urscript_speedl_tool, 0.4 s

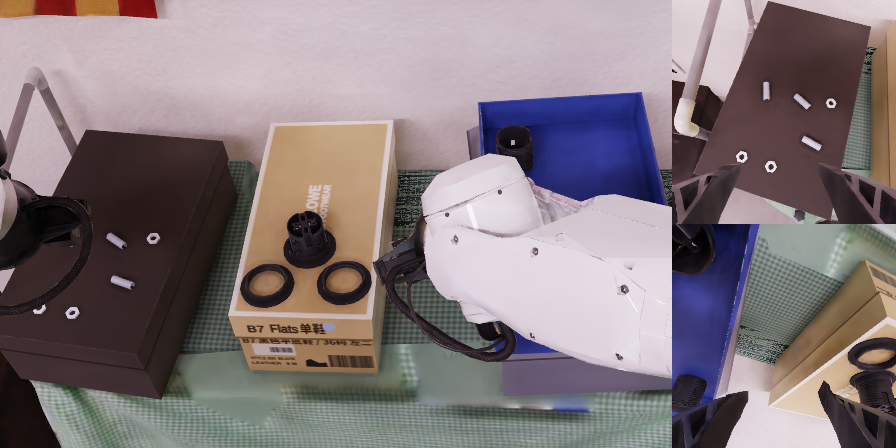R -9 769 589, -14 79 60, -95 6 -31, 53. L -378 724 584, -4 88 46, 100 0 7, 57. Camera 957, -11 78 62, 99 14 0

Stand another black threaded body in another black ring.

speedl(in_tool([0.064, -0.115, -0.040, 0.00, 0.19, -0.13]), a=5) # right
rq_move(100) # right
speedl(in_tool([0.000, 0.000, 0.000, 0.00, 0.00, 0.00]), a=5) # left
rq_move(87) # left
